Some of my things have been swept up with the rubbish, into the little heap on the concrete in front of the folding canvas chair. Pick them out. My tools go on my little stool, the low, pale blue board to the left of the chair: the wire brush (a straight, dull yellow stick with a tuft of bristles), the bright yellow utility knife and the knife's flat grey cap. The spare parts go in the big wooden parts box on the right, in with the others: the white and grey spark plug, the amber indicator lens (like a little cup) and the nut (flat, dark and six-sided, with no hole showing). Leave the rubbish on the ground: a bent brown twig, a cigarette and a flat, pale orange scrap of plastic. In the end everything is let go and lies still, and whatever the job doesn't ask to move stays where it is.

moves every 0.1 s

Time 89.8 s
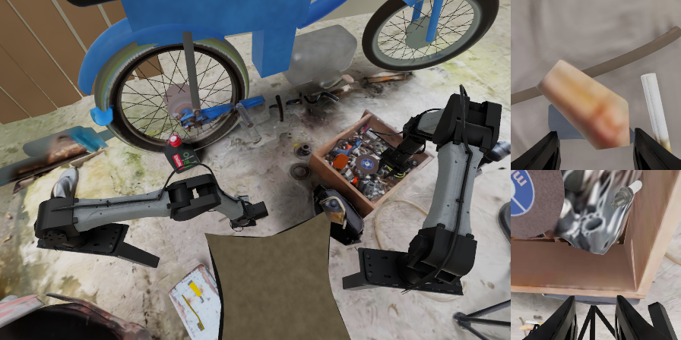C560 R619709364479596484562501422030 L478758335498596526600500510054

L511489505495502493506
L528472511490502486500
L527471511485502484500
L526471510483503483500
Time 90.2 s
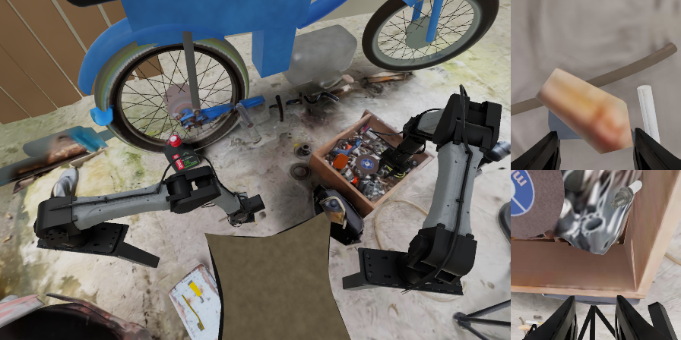C560 R619709364479596484562501422030 L478756338506598518599492512055

L525472503481505483500
L523475496480506484500
L522476494480507483500
L523475495480506482500
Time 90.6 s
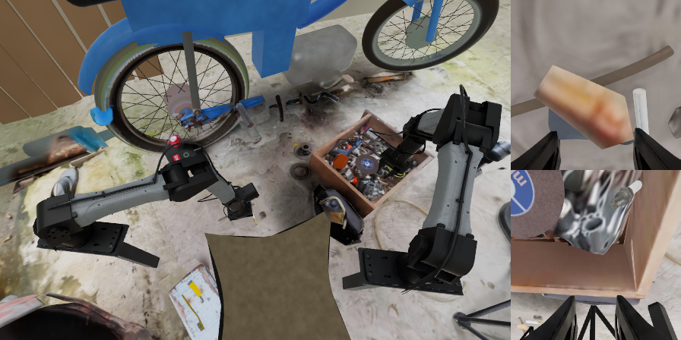C560 R619709364479596484562501422030 L478755339516599500598484514055

L509487486478506485500
L494501477475505488500
L496500476475505487500
L497499475475505486500
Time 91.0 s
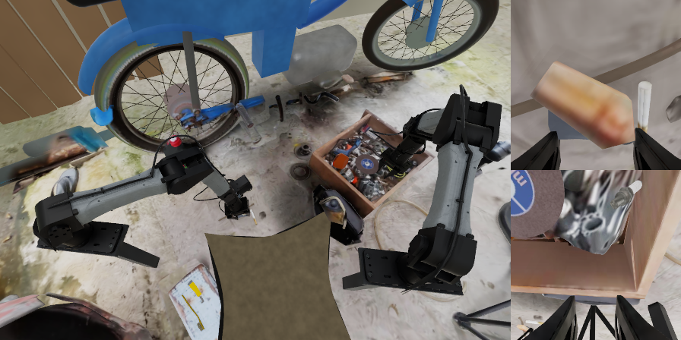C560 R619709364479596484562501422030 L477754338528594481595475518055

L516480480482505485500
L532464482488506484500
L528458483494505489500
L529450490499505492500
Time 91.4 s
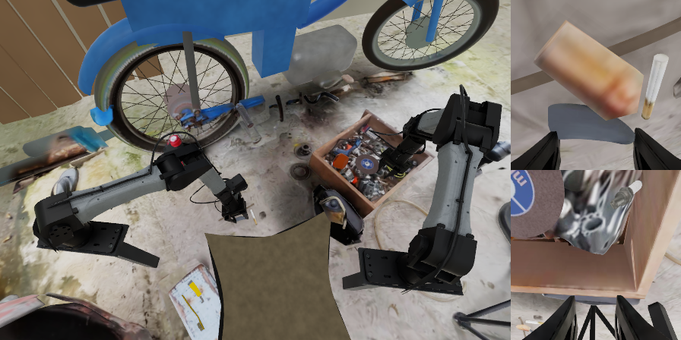C560 R619709364479596484562501422030 L475752333533590470594472520055

L532449499507503496500
L531454504512502499500
L525463504516501504500
L518470504518500507500
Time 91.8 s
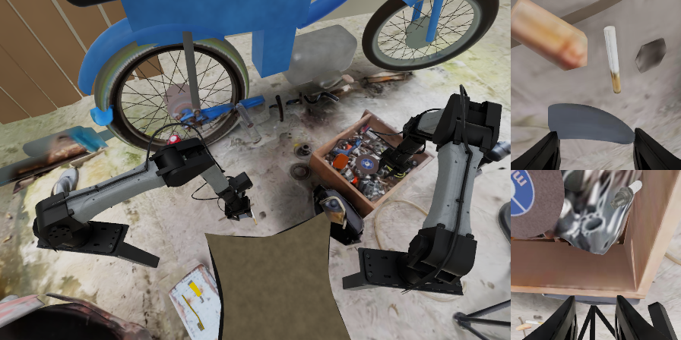C560 R619709364479596484562501422030 L480742333530593479595473515055

L514473505519499508500
L514473508520498508500
L516471510521498508500
L517470510521498508500
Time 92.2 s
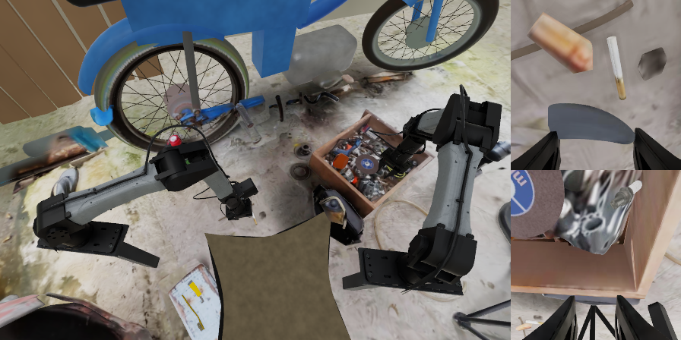C560 R619709364479596484562501422030 L480740333519598496598482511055

L516469509521498508500
L514470508521498508500
L516466509522497508500
L520462510522497507500
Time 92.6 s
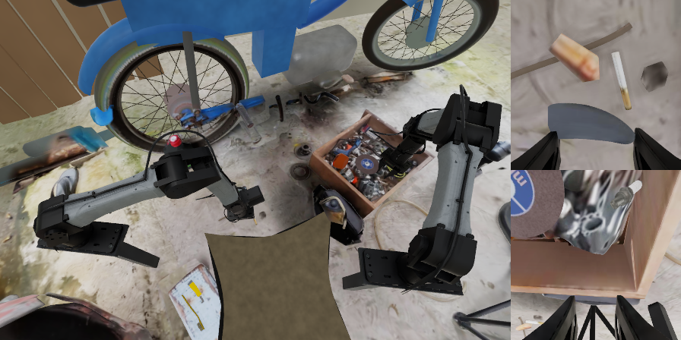C560 R619709364479596484562501422030 L478737334505599515599494509055

L524465511517498502500
L530467512512499496500
L529471511508499494500
L526473507505500494500
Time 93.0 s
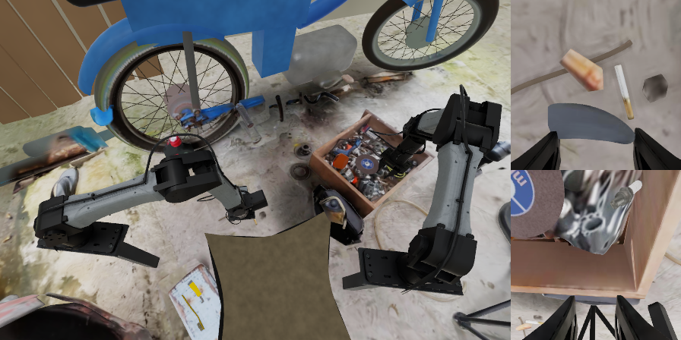C560 R619709364479596484562501422030 L478735335501597525600497509055

L525475505504500495500
L525475503503500495500
L523478502503501495500
L517485501502501496500
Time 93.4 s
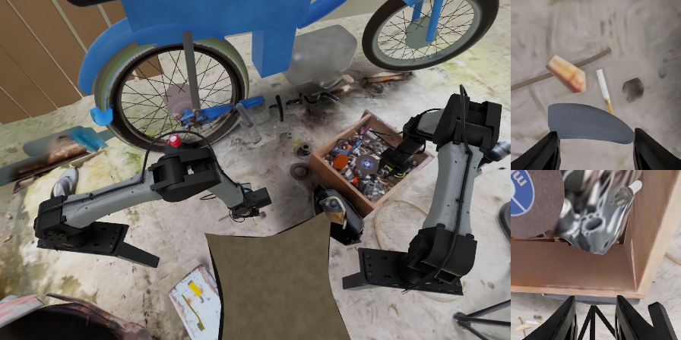C560 R619709364479596484562501422030 L484729336505596528599493509055

L507495499
L499502499
L497503499
L498503499
L497503499
L498503499
L498503499
L498503499
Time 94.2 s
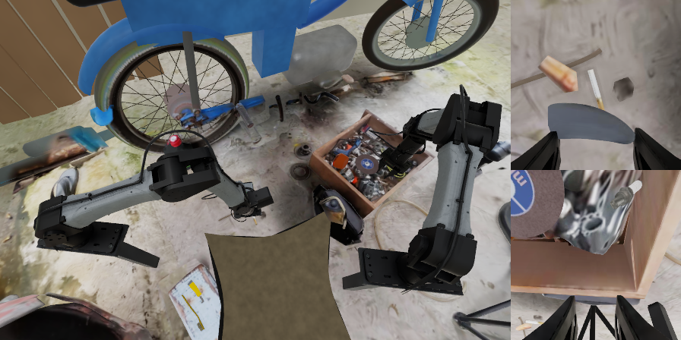C560 R619709364479596484562501422030 L486728337506596528599491509055

L498503499
L497503499
L497503499
L479520493498500505500
L462537487496500510500
L462536487496500510500
L470528489497500508500
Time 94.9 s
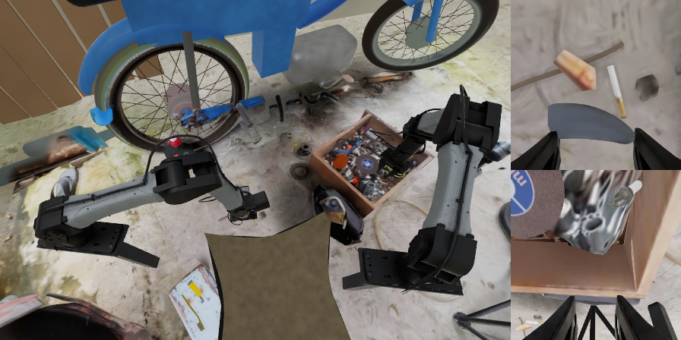C560 R619709364479596484562501422030 L480734335501596527600496509055

L484514494498500504500
L493506498
L493506498
L493506498
L493506498
L493506498
L494505498
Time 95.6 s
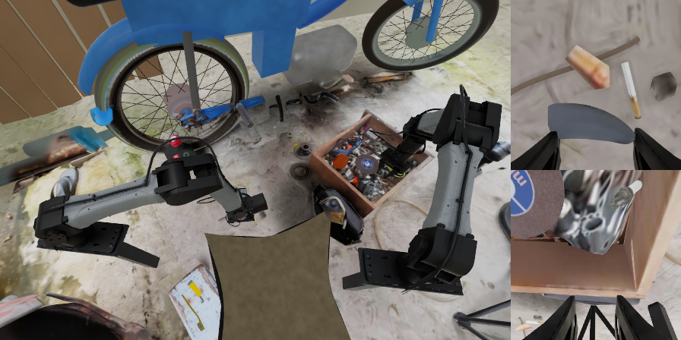C560 R619709364479596484562501422030 L477736334498597526600500509055

L496503499
L498501499
hold
hold
R486492505504493498519 L490491502501495497500
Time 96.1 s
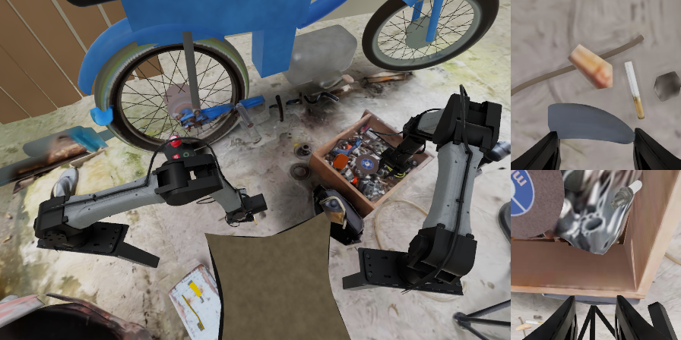C560 R618710363479597485562501422034 L476737333498597526600500509055

R472485510508487497519 L482481504503491495500
R450488505509478497509 L457480500504486498500
R433492506511471496500 L451476504506482497500
R420499497510467497500 L443478504507480497500
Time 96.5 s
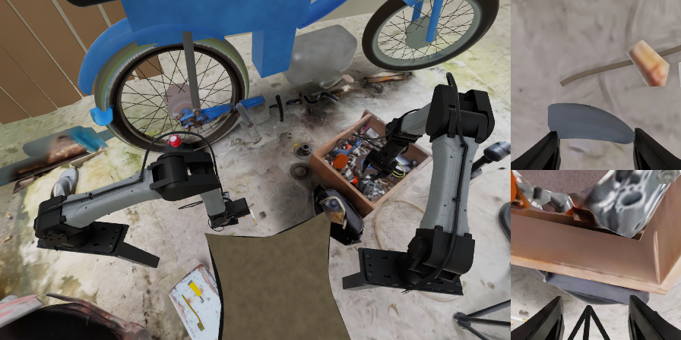C560 R602709363485598490578505437048 L458736330495596527598500520055

R416505487507466497500 L433482500508480499500
R415507484507466498500 L422488488507484502500
R416506487508466498500 L416492478507487504500
R418511481507467498500 L427491467509497503500
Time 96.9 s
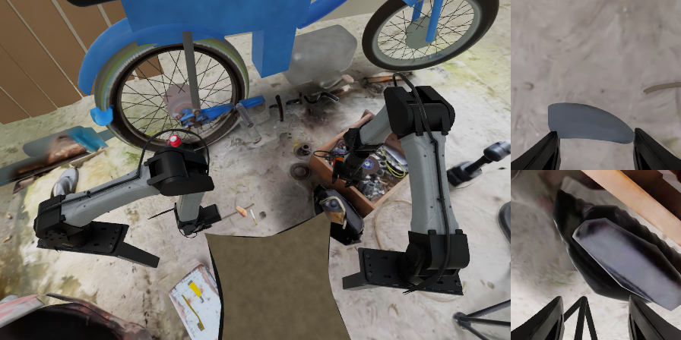C560 R573714356490599491595507471048 L432734324491595531594498534055

R420518474505467497500 L433491456510505503500
R421518473505467497500 L456490439509519503500
R421518474506468498500 L476489434509527502500
R424521471506468498500 L515487434508532496500
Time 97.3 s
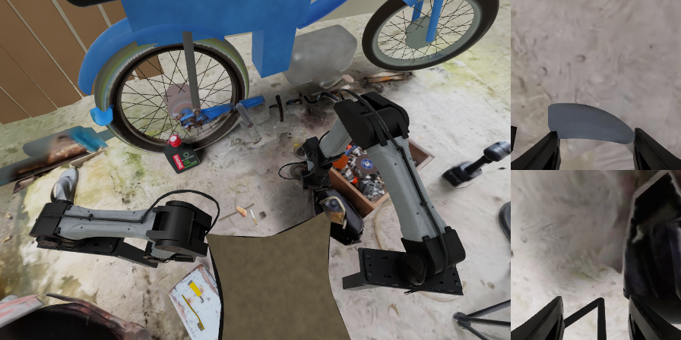C560 R543717351493600498599507508048 L418732303497592539600501504055

R426524469505469497500 L539485435506531491500
R426524473506469498500 L545485436505531490500
R422521481508469499500 L554485432503533488500
R425527483508470500500 L548486432503536491500
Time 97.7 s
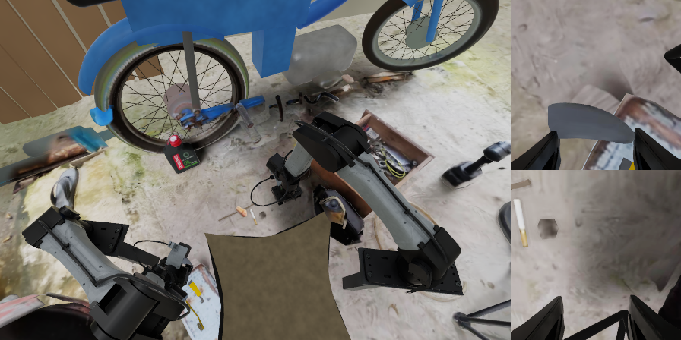C560 R516722343493600503591505542048 L427730281518590540593497464055

R431535481507471499500 L542487434504538494500
R458551482504479497500 L534503453506534497500
R482562486502486496500 L526518471507530499500
R496556494501493497500 L518525492507520500500
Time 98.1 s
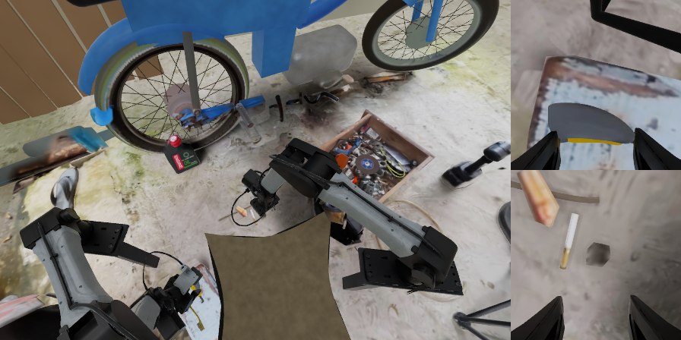C560 R499736339492599507579503561048 L436733266533589533577495436055

R500544501502496498500 L507527508508513502500
R497525503502497500500 L507520509506507501500
R497513503 L512514505503504498500
R499508500 L514505501502502497500
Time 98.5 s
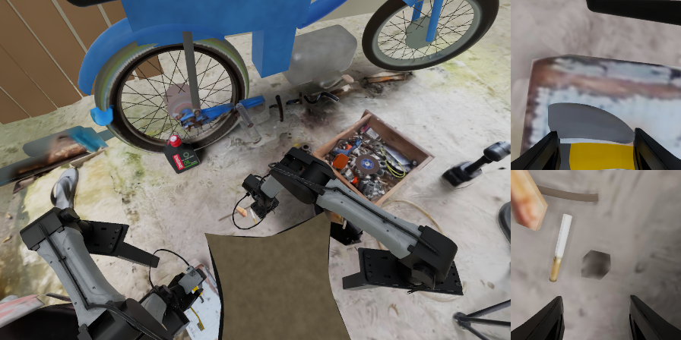C560 R499742339492599507578502562048 L436741268533588533572500430055

R501509498 L510500501502502498500
R501509498 L507498502502501498500
R502509498 L506498502
R503508498 L506498502
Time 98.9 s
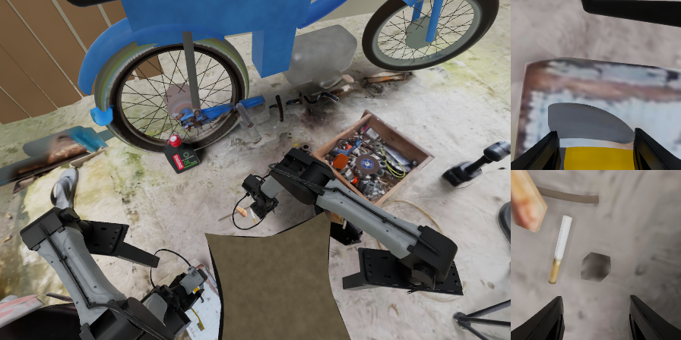C560 R499743339492599507578501563048 L437742268534588533571500429055

R503506498 L506498502
R500503499 L505498502
R498500501 L504499501
R498499502 L502499500
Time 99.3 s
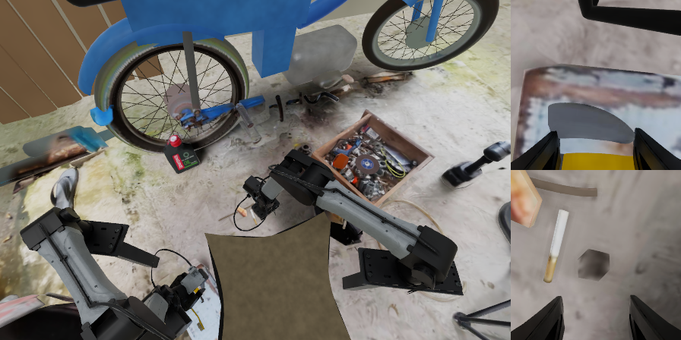C560 R500745339493599507578501563048 L438741268535587535571500429055

hold
hold
hold
R501509499499501499500 L500500500500500500516
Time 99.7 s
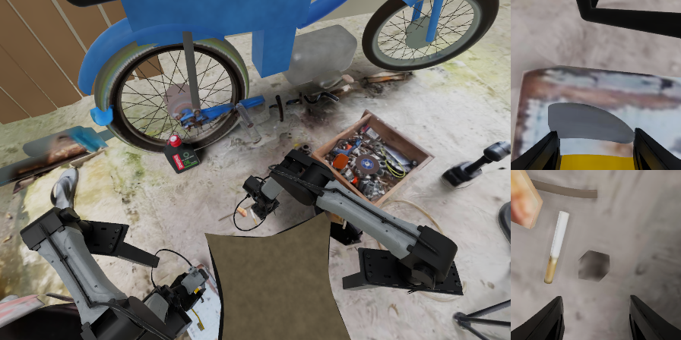C560 R500745339492599508577501563048 L438741268535587535571500429058

R502517497 L500500500500500500516
R504523496 L500500500500500500509
R507525493498501498500
R506523495498501498500 L503489492499500499500
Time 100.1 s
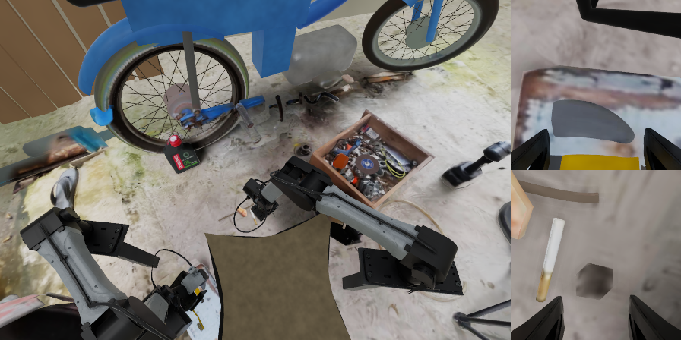C560 R499752340492599508577501563048 L438741268535587535571500429070

R503521497 L506478483497500498500
R500516500 L507465482497500497500
R499512500 L508454481496500496500
R499508500 L509451483496500496500
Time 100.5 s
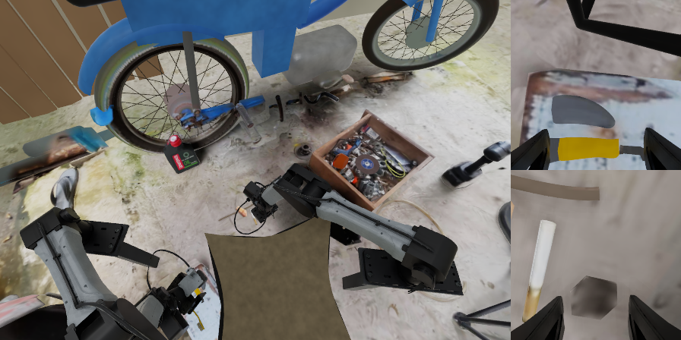C560 R499757340492599508577501563048 L439732266537587533571497429070

R499506501 L508452486496499497500
R500504500 L499473496499499500500
R501504499 L490492505502500502500
R503504497500501499500 L488501507502500503500
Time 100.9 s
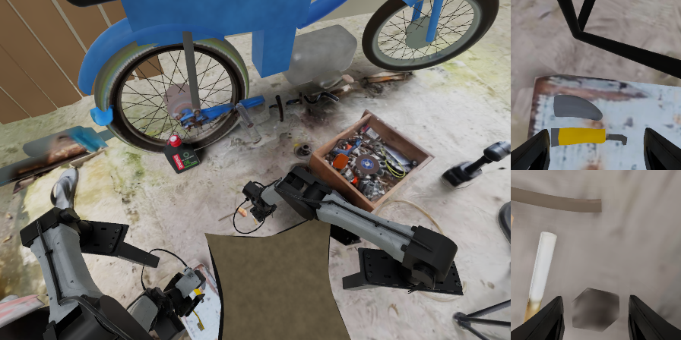C560 R498758341492599508577501563048 L440724265537587533571496429070

R504503496 L489501506
R506503495 L491501504
R506503494 L491501503
R506503493498501499495 L491501503
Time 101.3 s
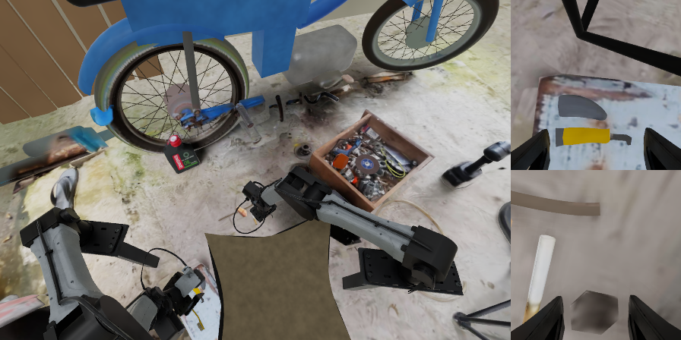C560 R498758341492599509578501563047 L439724266537587533571497429070

R506503493498501499495 L492501503
R505502495498501499492 L495501501
R504502495498501499492 L498500500
R504502495498501499492
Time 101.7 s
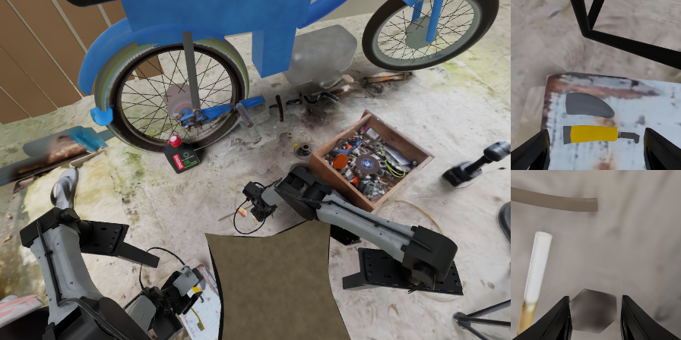C560 R498759341492599509578500563036 L438724266536587534571499429070

R504502494498501499492
R504502495498501499492
R504502495498501499492
R504502495498500499495
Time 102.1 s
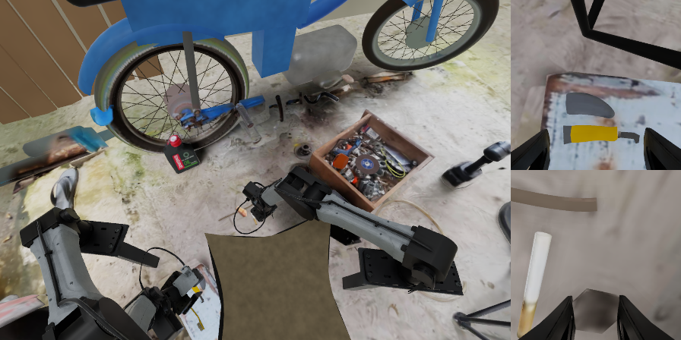C560 R498759341492599509578500563033 L438724266536587534571499429070

R503502496499500499495
R489483508501500502506
R475464519504500506500
R474458520504500506500
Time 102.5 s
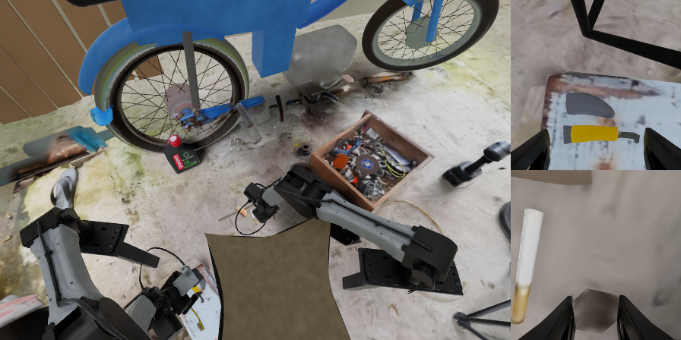C560 R501758338495600507578499562033 L438724266536587534571499429070

R469453524505500507500
R465448528507500509500
R466447527507500509500
R471445523506499508500
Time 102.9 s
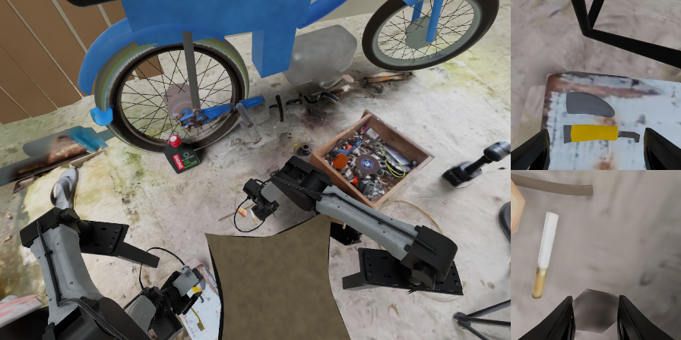C560 R500749339494600508578500562033 L438724266535587534571499429070

R474443521505499507500
R475437520505499507500
R473432521506499507500
R470427524507499509500
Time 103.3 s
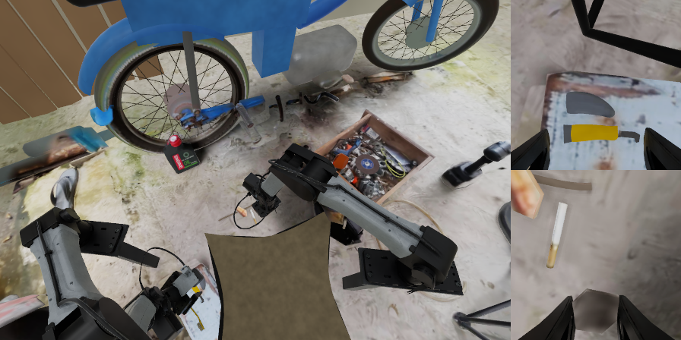C560 R501737338495600507578500562033 L437724266535587534571499429070

R467424526508499510500
R482459513504499505500
R498496500500499501500
R503508496
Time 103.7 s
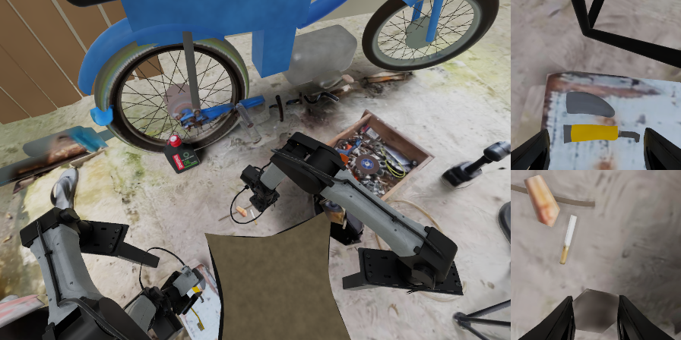C560 R500727340493599508578500562033 L437724266535587534571499429070

R502507497
R498503500
R494500504
R493499505
R493499505
R493499505
R493499505
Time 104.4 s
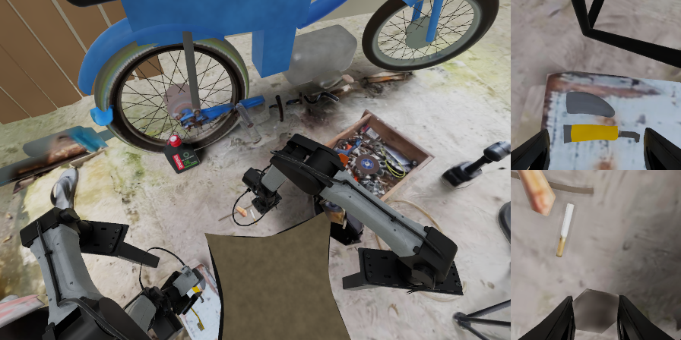C560 R501729338494600507578500562033 L437724266535587534571499429070

R493498505
R494498505
R495498504
R498498502
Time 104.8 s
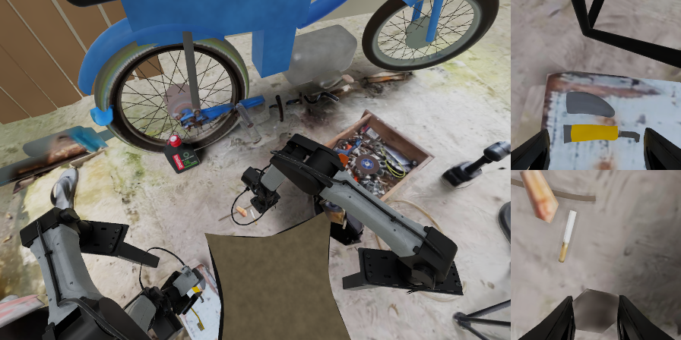C560 R500729339493599508578501562033 L437724266535587534571499429070

hold
hold
hold
R510485513502505502500
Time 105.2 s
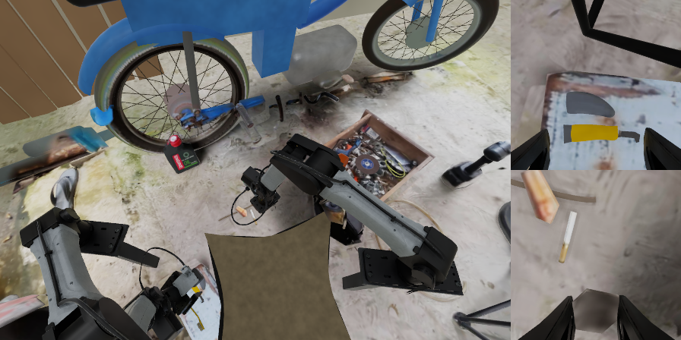C560 R500729340492599508578501562033 L437724266535587534571499429070

R520470527504509504500
R545465532503515502500
R556460542504519503500
R563460544505521503500
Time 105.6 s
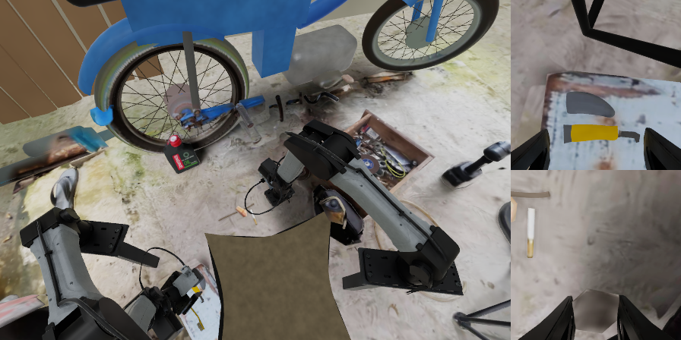C560 R513725344493599509585501552033 L437724266535587534571499429070

R569465538503520502500
R574469532502520500500
R575470532502520500500
R575470533503519501500
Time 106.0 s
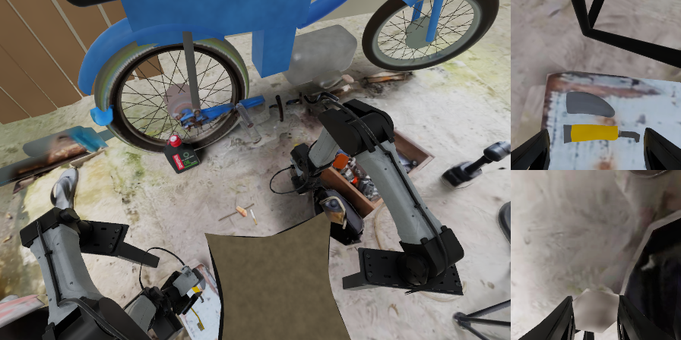C560 R543719354496599510596501526033 L437724266535587534571499429070

R575469534504519501500
R576469533504519501500
R576471530504518500500
R577473527504518500500
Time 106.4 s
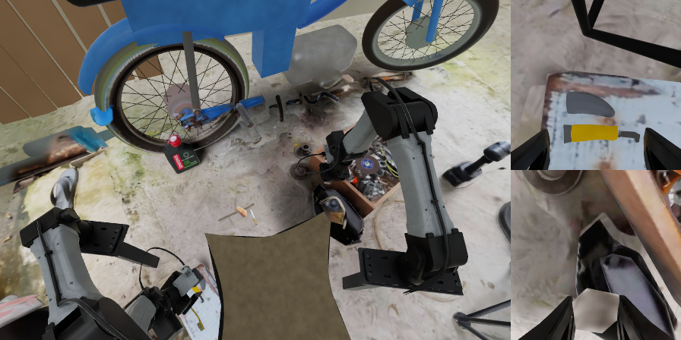C560 R566714362499599513600501505033 L437724266535587534571499429070

R579475523503518500500
R579490511500519500500
R579504504498519500500
R576511504499518500500
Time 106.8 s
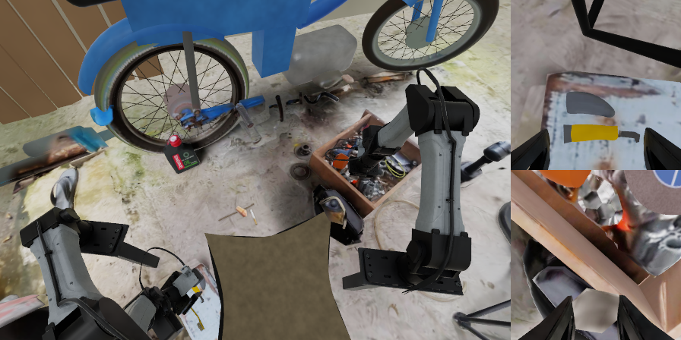C560 R597713366503599513598500479033 L437724266535587534571499429070

R573521499497518501500
R550535492496513501500
R530544494497508501500
R511542496498503501500
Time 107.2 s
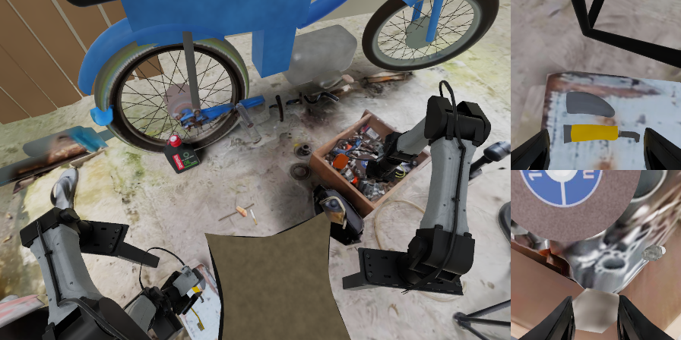C560 R614725364504599510593500463033 L437724266535587534571499429070

R502535499
R502522504
R504513510502500500500
R503505508
